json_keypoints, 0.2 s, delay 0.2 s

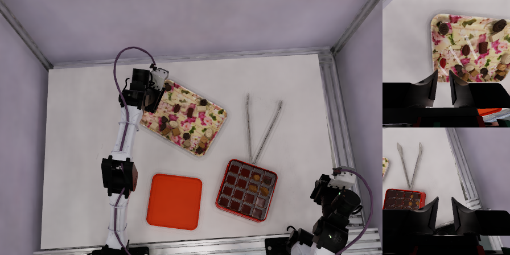R 192 -386 194, 78 -24 -57, -29 -96 0, 37. L 547 169 72, 37 -28 -89, -53 -85 4, 33. Camera 32 60 1455, 29 -2 -96, -7 -100 0
{"right": {"points": [97.8, -357.0, 263.0, 200.2, -358.2, 194.2, 183.3, -413.0, 194.0]}, "left": {"points": [502.8, 202.0, 178.4, 533.5, 146.3, 73.3, 561.4, 190.8, 71.0]}}

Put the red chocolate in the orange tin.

{"right": {"points": [97.8, -357.1, 263.1, 200.2, -357.9, 194.2, 183.3, -413.2, 194.0]}, "left": {"points": [508.2, 200.3, 144.6, 537.2, 148.1, 37.3, 562.5, 192.9, 34.8]}}
